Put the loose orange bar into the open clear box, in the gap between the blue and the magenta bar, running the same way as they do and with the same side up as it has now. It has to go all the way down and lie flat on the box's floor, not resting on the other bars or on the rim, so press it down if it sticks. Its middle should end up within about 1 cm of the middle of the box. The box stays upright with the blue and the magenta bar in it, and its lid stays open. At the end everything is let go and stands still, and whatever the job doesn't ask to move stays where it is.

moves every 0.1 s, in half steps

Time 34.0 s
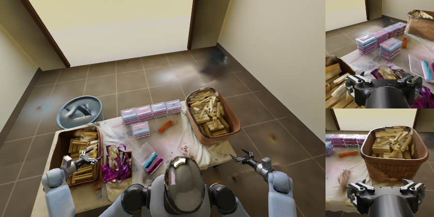C552 R625741344470558576593502535104e618710203 L372742347541558571586501449104e391710219

L503500505e498498504
L509498520500504500500e488494514
L524498542500510497500e476488532
L538498564499512496500e463482548
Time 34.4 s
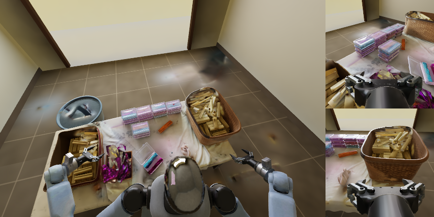C552 R625741344470558576593502535104e618710203 L375741353544557569584500446104e388708224

L546500580499514496500e456476563
L561500594499518496500e450470579
L575504604498520497500e449464595
L590508610497522495500e452458609
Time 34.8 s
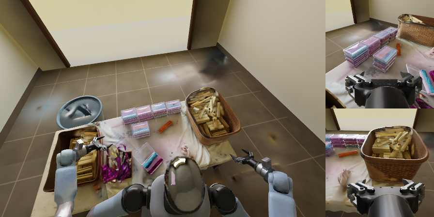C552 R625741344470558576593502535104e618710203 L389740373555555563576497436104e379702241

L604512613494524495500e457452623
L613522611490522497500e466448636
L622526610490522500500e479444644
L631534603488522501500e492442652
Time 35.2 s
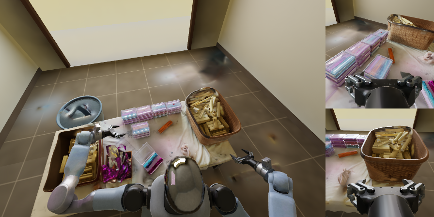C552 R625741344470558576593502535104e618710203 L414743396565557550565492424104e373691268

L636544595488520504500e508442658
L639550586487518506500e526438658
L636554578486518512500e543438655
L636556571488516514500e561442653
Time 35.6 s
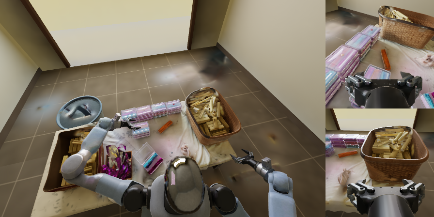C552 R625741344470558576593502535104e618710203 L443752414568563536555488417104e379679300

L630562560489514515500e574446643
L621568550489512520500e587450630
L613564545492510520500e597454620
L605562538495510521500e604460606
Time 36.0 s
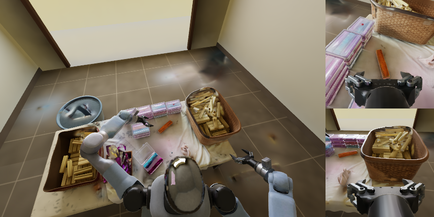C552 R625741344470558576593502535104e618710203 L469764424563573526549489414104e397669326

L592558533498508521500e605466590
L585552531499506520500e603472577
L573548524501506519500e600476562
L564540521503506518500e592482550
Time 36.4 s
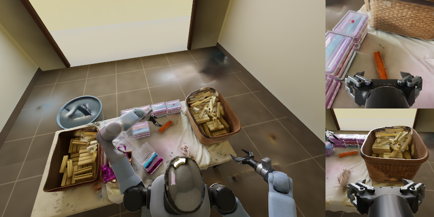C552 R625741344470558576593502535104e618710203 L487773430554581524546495412104e417663341

L551532518504506517500e578486538
L540524516504504512500e566490527
L528518512503502508500e548494520
L513510508502502506500e527496510
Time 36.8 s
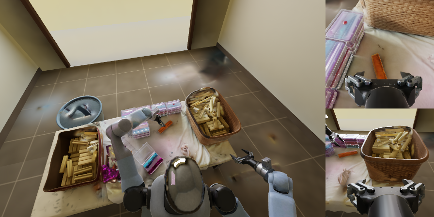C552 R625741344470558576593502535104e618710203 L496778432549584524544500410104e429661346

L503504505e511500505
L498502504
hold
hold
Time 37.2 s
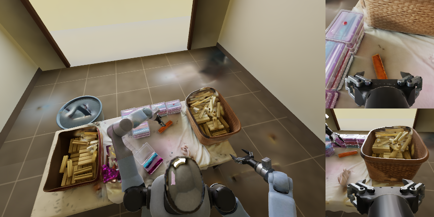C552 R625741344470558576593502535104e618710203 L496778433548584524544501410104e430661347

hold
L500520500496490505460
L503538500491482511460
L509550499489478515460
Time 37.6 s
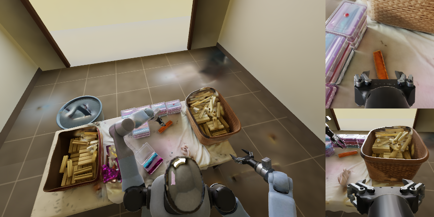C552 R625741344470558576593502535104e618710203 L495783433541588524552500415069e433663348

L511552505490476517480
L509550506489478515488
L511542505490480514495
L506532508495484511500
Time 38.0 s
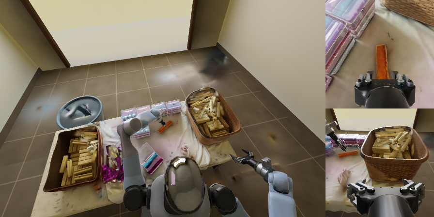C552 R625741344470558576593502535104e618710203 L496792434527593523565500424053e441667352

L506524505496490505500
L503522505497492502500
L503518505498494504500
L505514504
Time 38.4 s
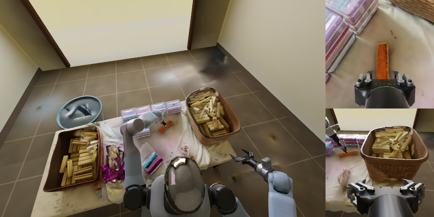C552 R625741344470558576593502535104e618710203 L497797434523595522568500427053e445670354

L503512505498498501500
L501512504500498500491
L503510500500498500491
L503510500500500500493
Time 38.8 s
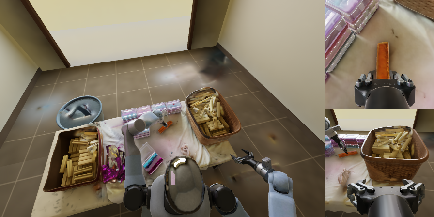C552 R625741344470558576593502535104e618710203 L497799435522595522569500428045e446672354

L503508500
L501504502
hold
hold
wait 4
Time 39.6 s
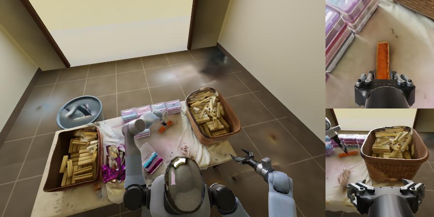C552 R625741344470558576593502535104e618710203 L497800435522595522569500428044e446673355

L500500500500500500460
L500500500500500500460
L500500500500500500467
L500500500500500500472
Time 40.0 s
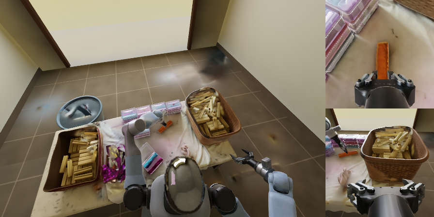C552 R625741344470558576593502535104e618710203 L497800435522595522569500428029e446672354

L500500500500500500472
L500500500500500500472
L498476490
L493452480
L483436451498498501490
L478436423
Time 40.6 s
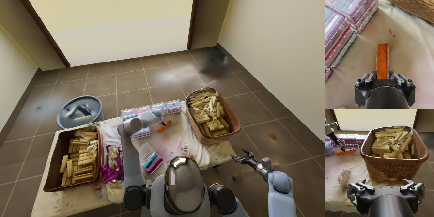C552 R625741344470558576593502535104e618710203 L495792431522595522570501428029e442666352

L479454412497498502490
L484470418e481430467
L485478423e493436469
L473482426
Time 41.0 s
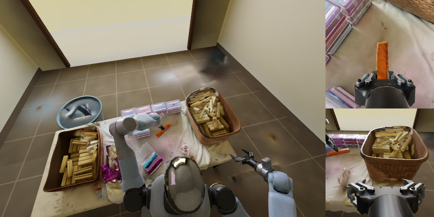C552 R625741344470558576593502535104e618710203 L491784414521595522570501429029e436651344

L474486425497500502490
L478488423
L479488425498498501490e489454466
L478490423e496454466
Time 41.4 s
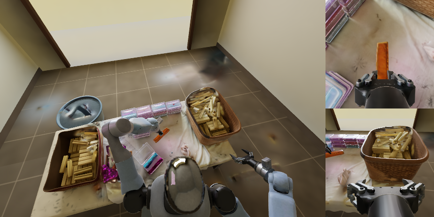C552 R625741344470558576593502535104e618710203 L487782400520596521571500430029e431643338

L475492422498500504490
L475494422
L476496424497498502490
L478498423
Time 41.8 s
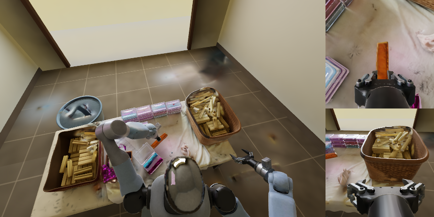C552 R625741344470558576593502535104e618710203 L483781387518596520571501430029e428638332

L479498425e490472468
L478500423e490472468
L475500422497498502490
L476502421
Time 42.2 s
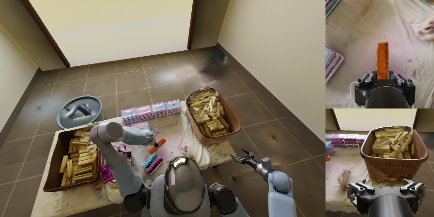C552 R625741344470558576593502535104e618710203 L478781371518597519572501431029e425633326

L478504423
L476506421497498502490
L476506421
L481508428
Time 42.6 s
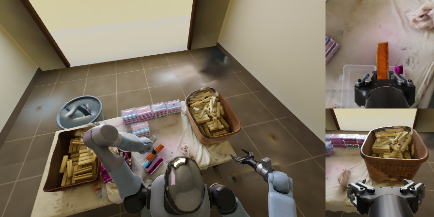C552 R625741344470558576593502535104e618710203 L474782357516597519573501431029e421631321

L483510434
L486508449
L488508459
L490508468498498501490
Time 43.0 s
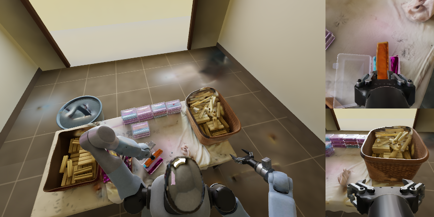C552 R625741344470558576593502535104e618710203 L471784348516597518573501431029e418631319

L492510471
L494508475
L494508477
L495506482
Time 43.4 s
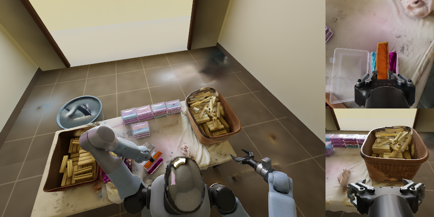C552 R625741344470558576593502535104e618710203 L470785344516597518573501432029e417631319

L497506485
L497504485
L496504483
L495504486
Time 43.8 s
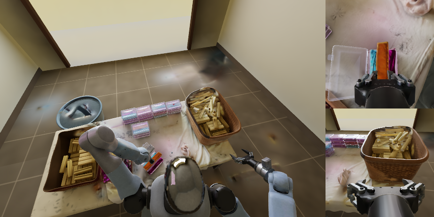C552 R625741344470558576593502535104e618710203 L469786342516597518573501432029e417632319

L498504490
L498502494
L499500496
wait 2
L502506496
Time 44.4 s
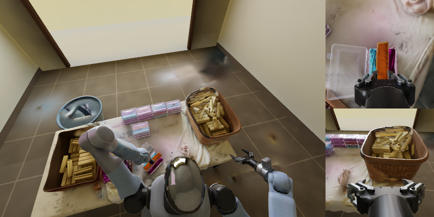C552 R625741344470558576593502535104e618710203 L469786341516597518573501432029e417633320

L502512496
L503518498
L503518500
L505520507
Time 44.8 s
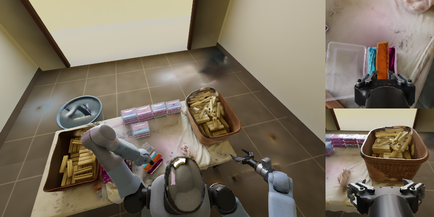C552 R625741344470558576593502535104e618710203 L469789340516597518573500432029e417635323

L507522510
L503524508
L500524503503500498490
L500516500
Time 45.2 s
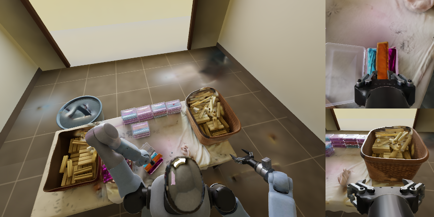C552 R625741344470558576593502535104e618710203 L470794342517597519573501432029e417640327

L498516497502498496490
L497514500505500497490
L495516496503498498490
L497512495502498496490
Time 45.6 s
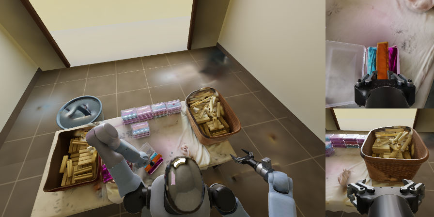C552 R625741344470558576593502535104e618710203 L470797342519596522573501432029e416643329

L499512496
L498514497502500499490
L499514498503500498490
L497510500
